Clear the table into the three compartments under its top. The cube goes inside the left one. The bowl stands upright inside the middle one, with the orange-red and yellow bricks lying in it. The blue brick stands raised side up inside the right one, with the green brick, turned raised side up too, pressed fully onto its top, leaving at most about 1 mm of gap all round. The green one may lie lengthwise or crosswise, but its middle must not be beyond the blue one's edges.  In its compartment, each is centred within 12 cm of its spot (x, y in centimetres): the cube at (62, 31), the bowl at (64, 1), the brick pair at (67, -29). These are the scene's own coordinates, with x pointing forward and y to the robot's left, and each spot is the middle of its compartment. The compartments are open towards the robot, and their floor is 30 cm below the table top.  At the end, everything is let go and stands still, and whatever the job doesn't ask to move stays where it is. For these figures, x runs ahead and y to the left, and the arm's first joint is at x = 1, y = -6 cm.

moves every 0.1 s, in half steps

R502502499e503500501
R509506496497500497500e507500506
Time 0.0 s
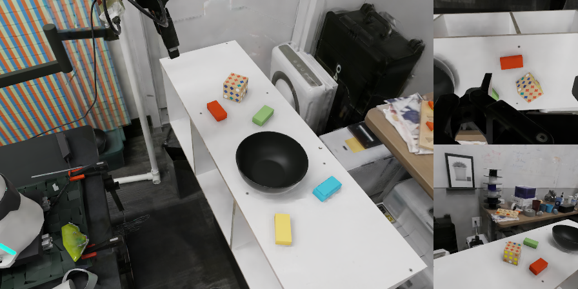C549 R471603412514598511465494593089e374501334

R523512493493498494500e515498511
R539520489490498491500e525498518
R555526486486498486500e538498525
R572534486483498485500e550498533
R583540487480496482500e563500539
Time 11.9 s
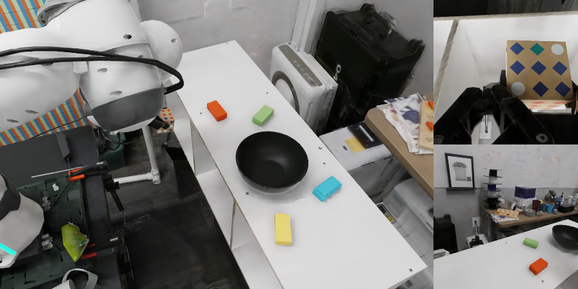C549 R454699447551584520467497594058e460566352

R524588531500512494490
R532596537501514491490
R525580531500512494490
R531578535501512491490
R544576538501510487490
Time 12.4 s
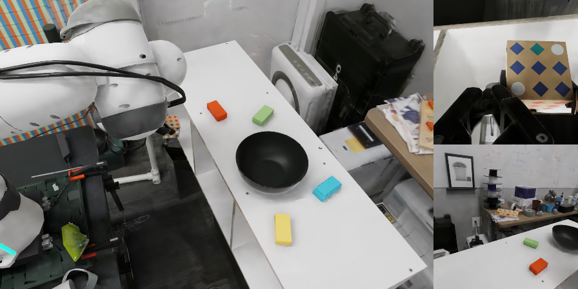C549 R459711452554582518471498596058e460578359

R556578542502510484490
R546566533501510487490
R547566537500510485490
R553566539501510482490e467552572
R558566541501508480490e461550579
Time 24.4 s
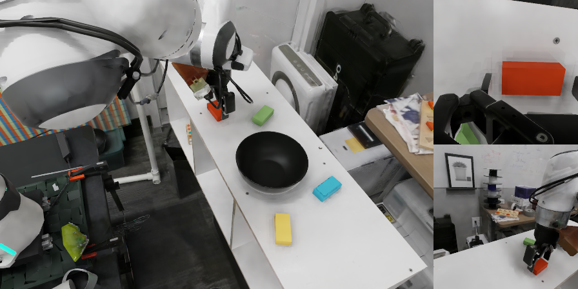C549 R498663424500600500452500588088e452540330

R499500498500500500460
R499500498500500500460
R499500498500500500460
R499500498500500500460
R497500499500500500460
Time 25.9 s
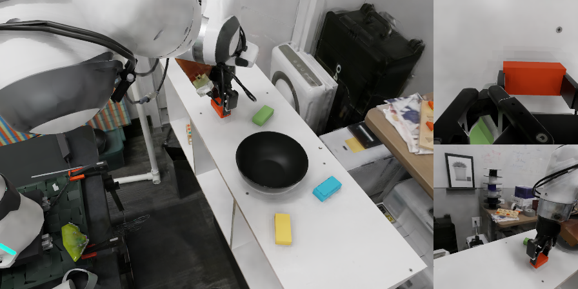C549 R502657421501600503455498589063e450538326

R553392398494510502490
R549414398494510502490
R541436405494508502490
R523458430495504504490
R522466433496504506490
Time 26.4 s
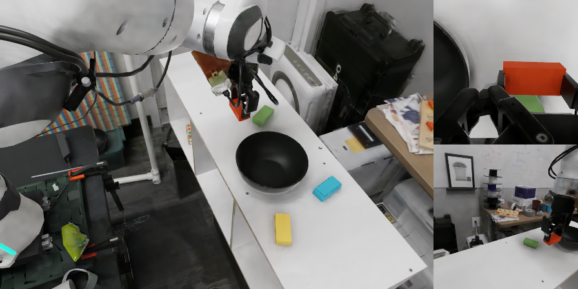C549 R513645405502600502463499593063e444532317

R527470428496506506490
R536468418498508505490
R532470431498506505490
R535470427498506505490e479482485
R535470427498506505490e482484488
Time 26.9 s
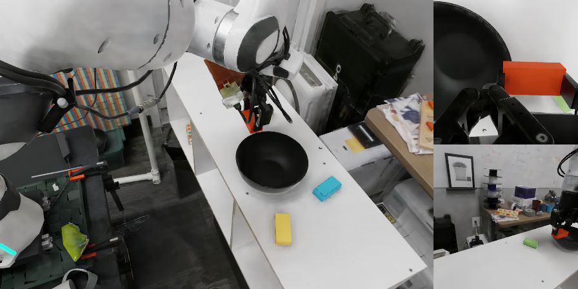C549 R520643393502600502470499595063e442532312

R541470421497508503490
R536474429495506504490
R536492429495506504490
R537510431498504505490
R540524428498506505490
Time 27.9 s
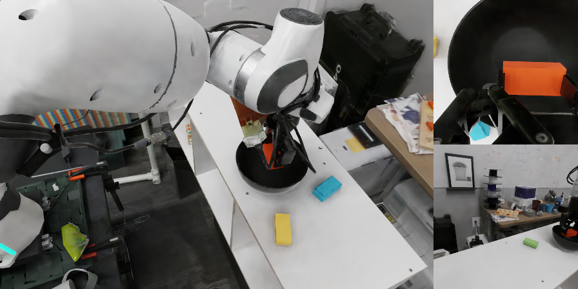C549 R531651371501600499480501598063e443536307

R523548497503496501490
R520530501
R517522504
R515518505
R515518505
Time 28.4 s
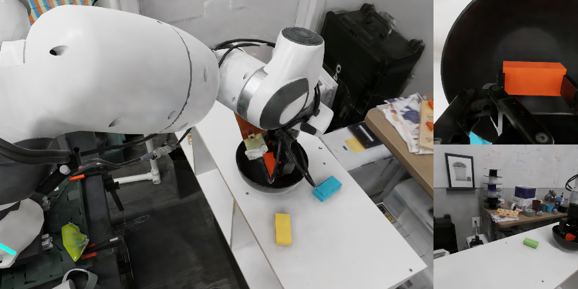C549 R532658371500600500480500598063e446540306

R512520504
R512520504
R512520504
R512518504
R513512505
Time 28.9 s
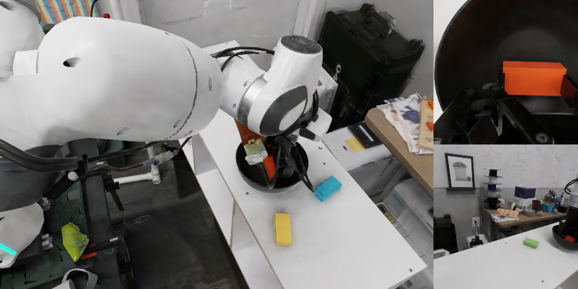C549 R533661370500600500479500598063e447541306

R513508505
R513502505
R512500504
R512500504
R510500504
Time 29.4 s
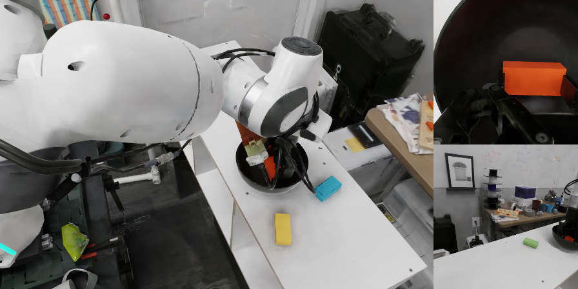C549 R533662371501600500479500598063e448542307

R510500503
R505502502
hold
hold
hold
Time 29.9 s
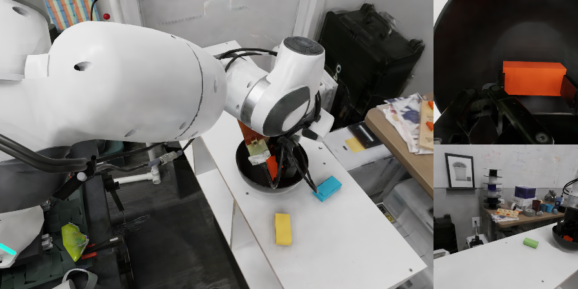C549 R534662371501600500479500598063e448543307

hold
hold
hold
hold
hold
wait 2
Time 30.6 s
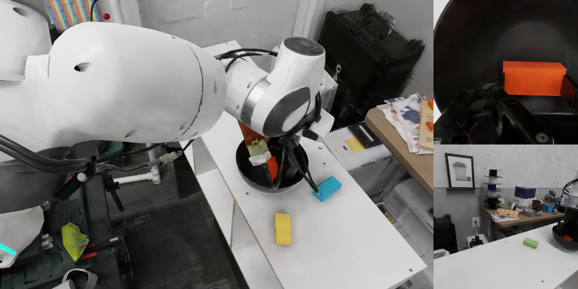C549 R534662371501600500479500598063e448543307

R497498499501500502514
R498498501501500502511
R498498501501500502511
R498498501500500500506
hold
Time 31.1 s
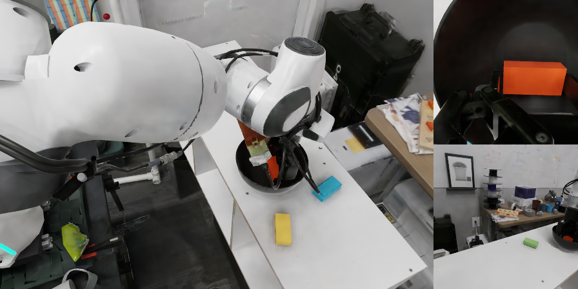C549 R534662371500600500478500598074e448542307

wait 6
R498466501
R497434499
R500394489500492500485
R500366474497484499485
R500384457495470498488
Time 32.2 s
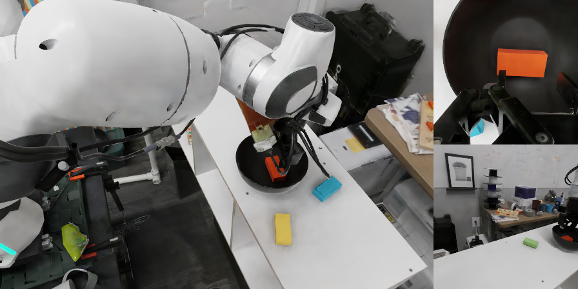C549 R535649372500600502474498596060e445538306

R497412445495460498500
R493458440495454498500
R489490442497450499500
R487508441497448499500
R488514440497446499500
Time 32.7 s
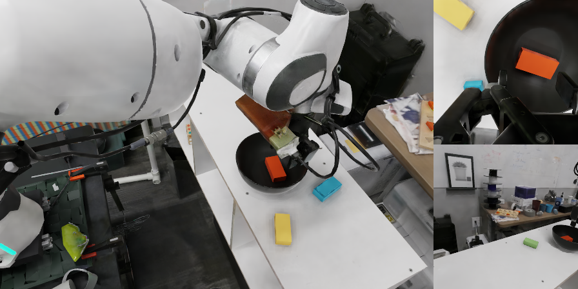C549 R534641363499600501447499585060e440534302

R495512440499446498500
R497512441498446496500
R500512442500446496500
R500514442500446496500
R501514439501444497500
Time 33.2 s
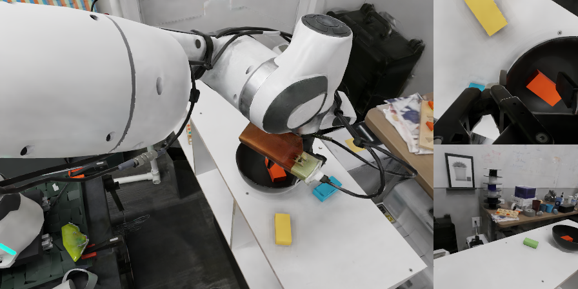C549 R533643352499600500422499562060e437535296

R503514438501444497500
R502514436501446497500
R502514436501446497500
R503512455500462496500
R503510460500466496500
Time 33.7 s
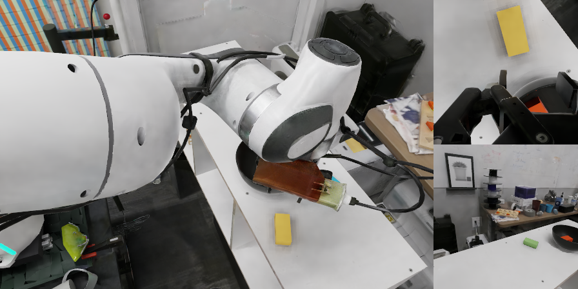C549 R533645341498600501406498535060e434538289

R503508464500468496500
R503508464500468496500
R504506468500474496500
R506506472500478496500
R505506474498482496500
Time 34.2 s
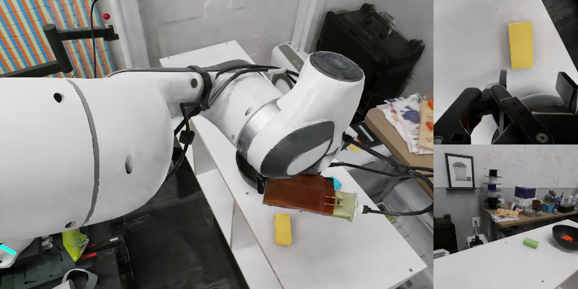C549 R533646336499600501402498519060e432539286

R504504477498482496500
R505504476498484496500
R505504476500484496500
R505504476501486497500
R506504482501490497500
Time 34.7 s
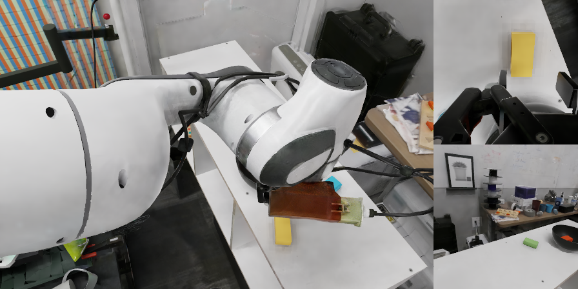C549 R533647333498600501401498510060e432540285

R506502489500494496500
R508500493
R508500494
R508500494
R507502495
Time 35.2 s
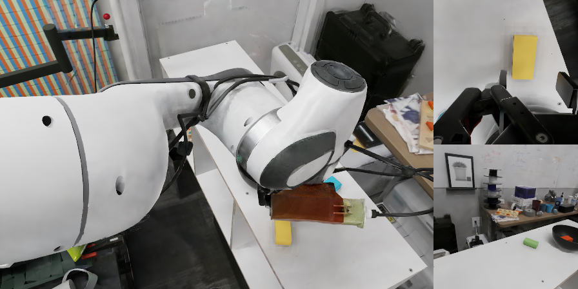C549 R533647332499600500400499508060e431540284

R503502497
hold
hold
hold
hold
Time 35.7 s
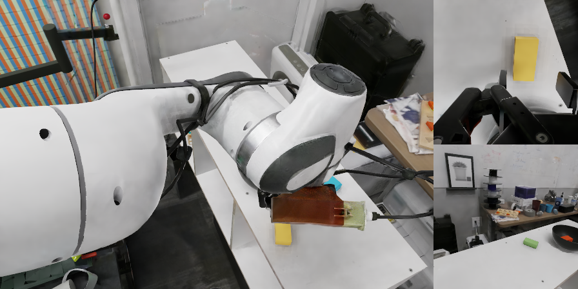C549 R533647331500600501400500507060e431541283

hold
hold
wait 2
R501524497
R499542498
R499556498
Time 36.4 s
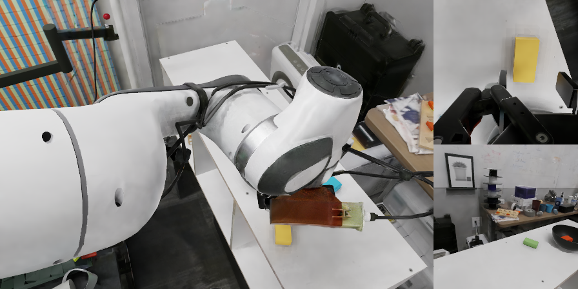C549 R533649331500600501400500507060e431542282

R500554500
R503548503
R506542504
R507536506
R509532505
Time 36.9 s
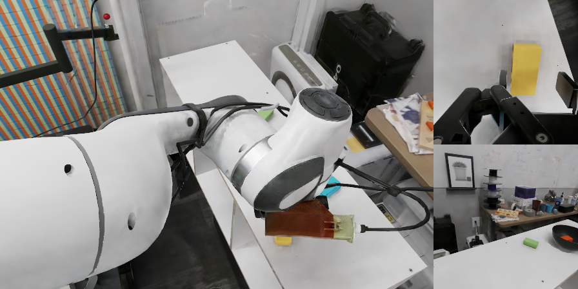C549 R532657331500600501400500507060e432545281

R508530503
R508528503
R510528503
R510526503
R510520503
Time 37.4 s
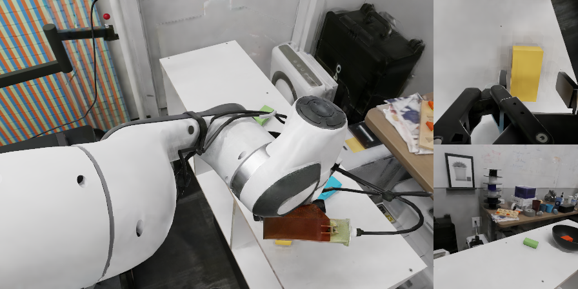C549 R532660331500600501400500507060e433547281

R510516503
R512512502
R512510502
R512508502
R512508502
R511508500
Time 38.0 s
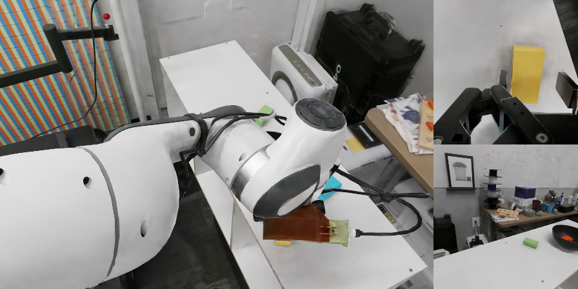C549 R532661331500600501400500507060e434547281

R509506501
R506502500
hold
hold
hold
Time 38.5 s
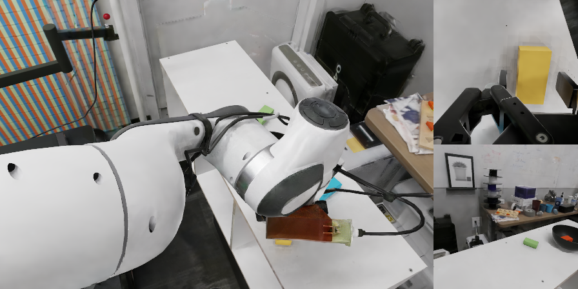C549 R534662331500600501400500508060e435547282

hold
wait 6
R497500499501500502460
R497500499501500502460
R497500499501500502460
R497500499501500502460
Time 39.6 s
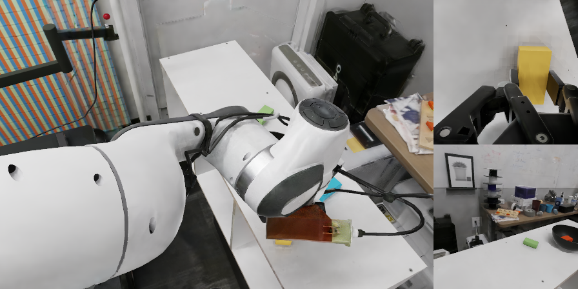C549 R534662331500600501400500508034e435548282

R497500499501500502463
R497500499501500502468
R497500499501500502469
R497500499501500502469
hold
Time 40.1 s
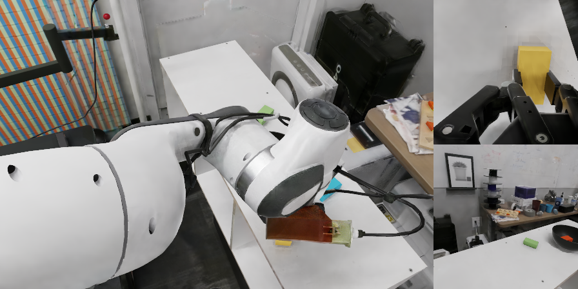C549 R533662331500600500400500508031e435548282

hold
hold
hold
R498464505500498500490
R499428509
R498386520499492498490
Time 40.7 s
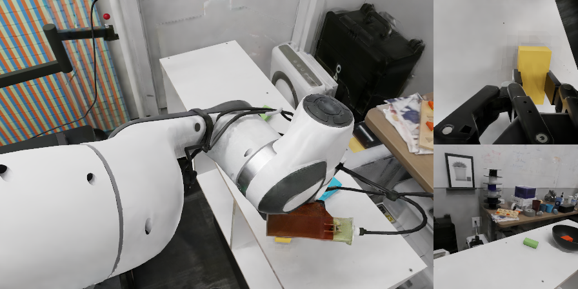C549 R533658333499600502400499508031e434547282

R498356527497488499490
R488360555495482498490
R478376583492476497490
R472424596490474497490
R468464595490476497490
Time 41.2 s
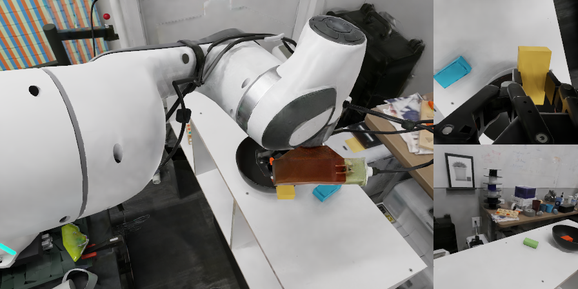C549 R531636347499600505400499497031e432540285

R470492590490476497490
R478502563491482499490
R482518557492484497490
R486532555492486497490
R488548561494484496490
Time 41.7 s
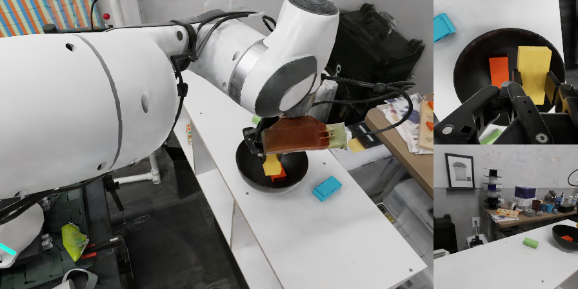C549 R526638361497600503401497486031e435539290

R496544549493488494490
R503556540495490493490
R508562529496492491490
R509566522498496490490
R509564522499498492490
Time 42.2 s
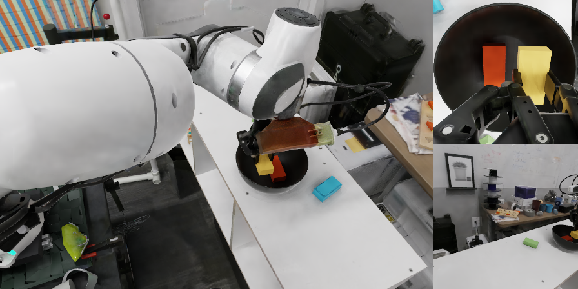C549 R524648366496600501402496479031e440542293

R508554520499498492490
R509536518499500492490
R512528514499500492490
R513524512499502492490
R515524509498502490490
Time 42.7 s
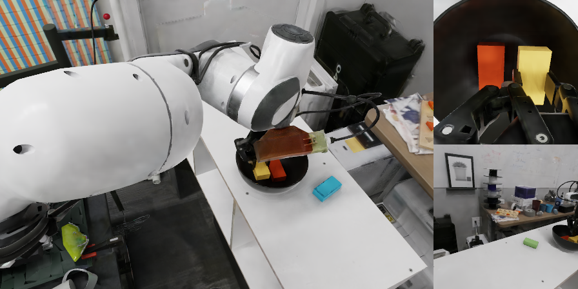C549 R523654368496600501403496478031e442545293

R516524508498502490490
R515524511498502490490
R515524511499502492490
R513522512499502492490
R515516511499502492490
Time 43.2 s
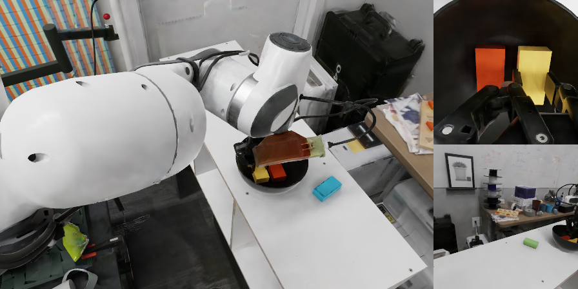C549 R523658368496600501403496478031e443546293

R516510508499502492490
R516506508498502490490
R518504508498502490490
R518504508498504490490
R516504508499504492490
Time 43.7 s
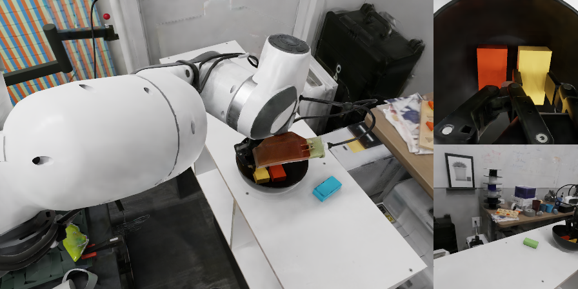C549 R524659368497600502402498478031e444547293

R511504506497502493490
R508500503
R506498500
R505496496
R503494492
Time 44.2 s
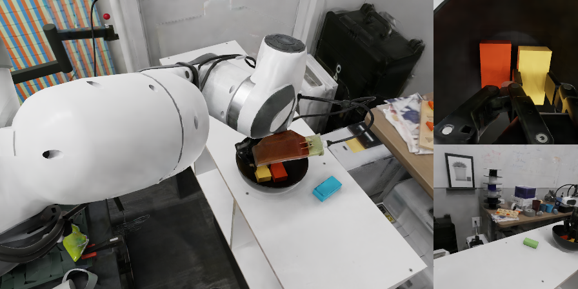C549 R525660370500600501402500479031e444547294

R501494493
R500496494
R498498496
hold
R494502502
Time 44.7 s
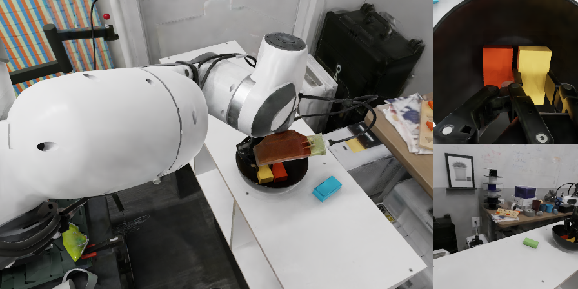C549 R526659369500600500402500479031e444546295

R494502502
R494502502
R494500502
R496500502
R496500502501500502514
R496500502503500501511
R496500502503500501511
R498500501503500501506
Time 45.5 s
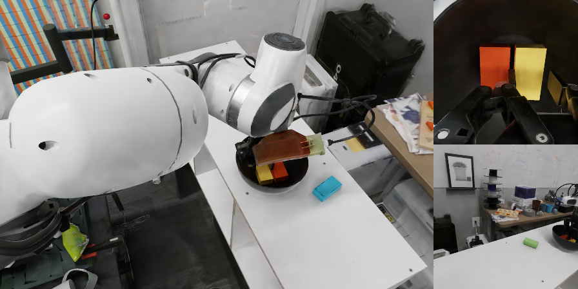C549 R525659369500600500402500479043e444546295

hold
hold
hold
hold
hold
hold
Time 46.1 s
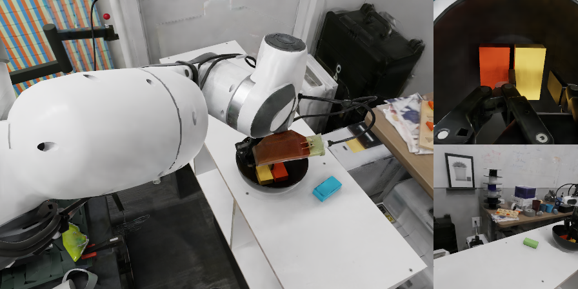C549 R525659369500600500402500479042e444546294

hold
R498466501500502500500
R496434502503504501500
R497404499508516499495
R495388489510528498495
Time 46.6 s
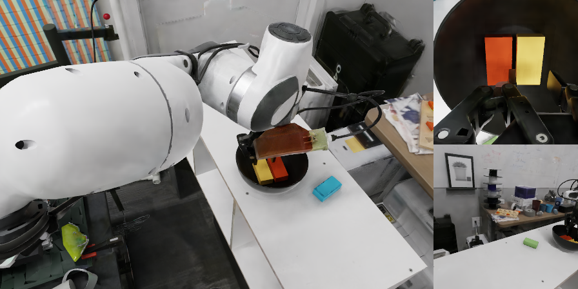C549 R526651371500600506401501484039e441544293

R492408480511538495500
R488436477511546495500
R485468480513550495500
R486488486517554493500
R487498490518554491500
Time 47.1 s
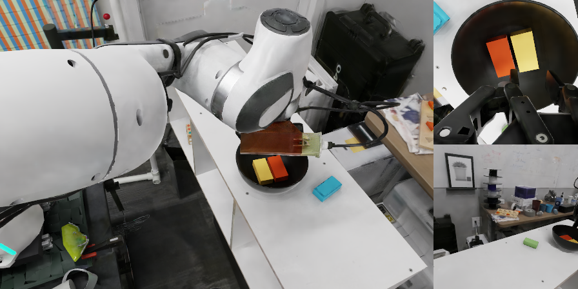C549 R525642368506598516401505512037e433538287

R490500491518554491500
R493500488513554490500
R496500484511556489500
R499500481508556488500
R499500481508556488500
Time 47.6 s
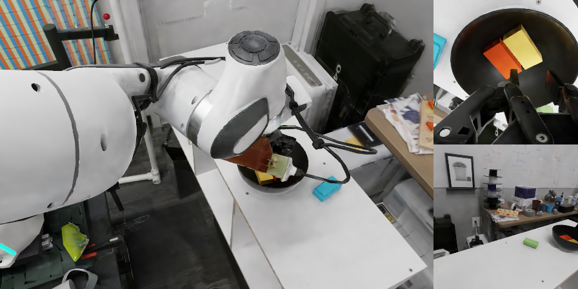C549 R524642367518595525411505545037e427535284

R498500479506556489500
R499498477504556490500
R498496475504556490500
R498494475503556490500
R498494475503558490500
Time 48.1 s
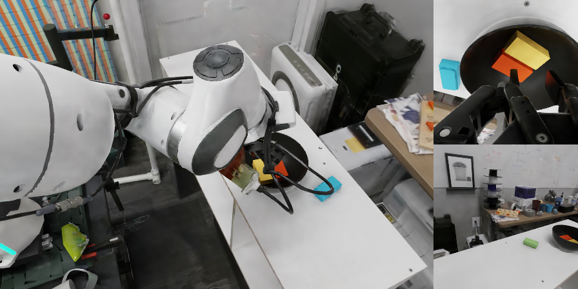C549 R523643365530592525431503573037e423529288

R498494473503558490500
R498492475503558492500e484442567
R500490478503556492500e488446570
R501488480504556494500
R501488482504556494500
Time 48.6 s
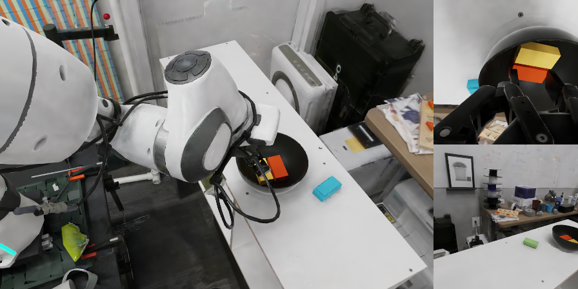C549 R521644360539590518461498592037e421521296

R501488480505556496500
R501486480507556495500
R499486481508556494500
R499486481508554494500
R498486479511554495500
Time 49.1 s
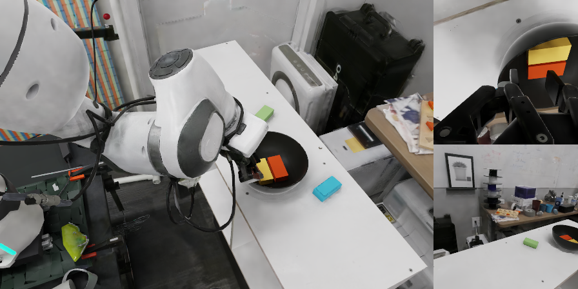C549 R520643357544589511495490599037e419516303

R499484481511552495500
R501486487508538494500
R499486487508534494500
R499488487508536494500
R500488489508532494500
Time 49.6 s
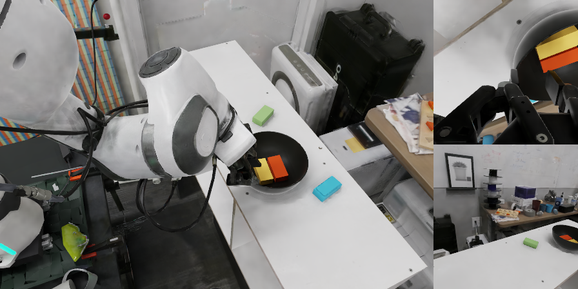C549 R519642353547588507520482596037e417513308

R500486489508534494500
R500486489510534494500
R501488491506524493500
R502488495501514493500
R506490498500508494500
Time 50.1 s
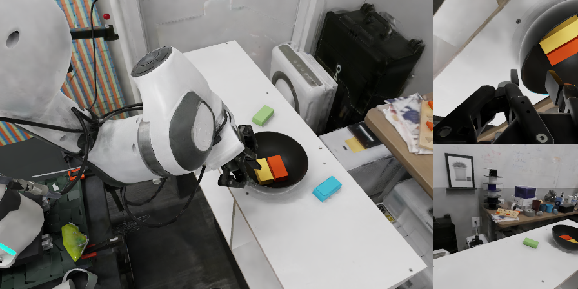C549 R518641352549587505535476591037e415512310

R506490500498504496500
R507492501
R507492501
R507492501
R505494502
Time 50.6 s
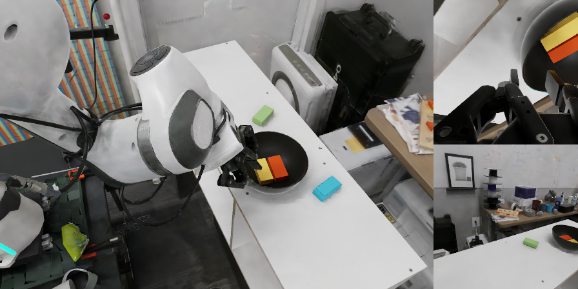C549 R518641351549587504536476590037e415511311

R506494504
R504496505
R504498505
R505498502
R504500500
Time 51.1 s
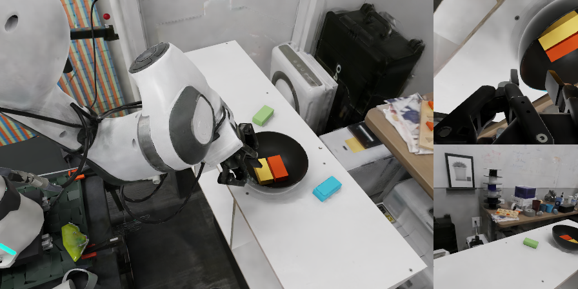C549 R518640352550586503535476590037e414511312

hold
hold
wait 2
R508526499
R514544498
R519558499
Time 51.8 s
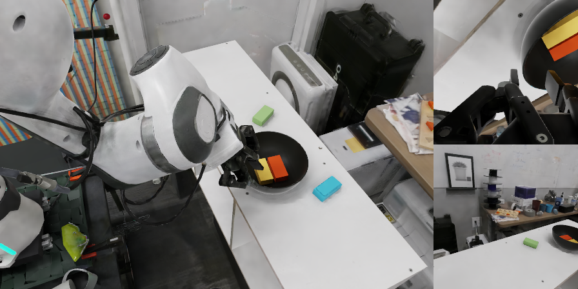C549 R519642351551586502535478591037e416512310

R517554504
R518552508505500502500
R516546508505500502500
R516542508
R514538507
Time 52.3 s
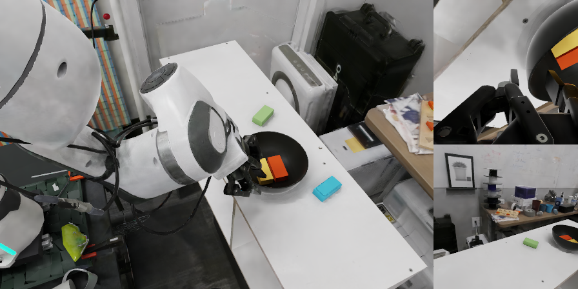C549 R522649351551586502535477591037e422518304

R514534507
R511532506
R511532506
R509530507
R507526506
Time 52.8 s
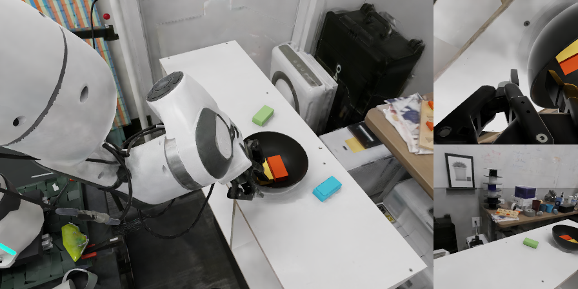C549 R523652351551586503535476591037e425521301

R504520505
R502516504
R502512504
R500512504
R500512504
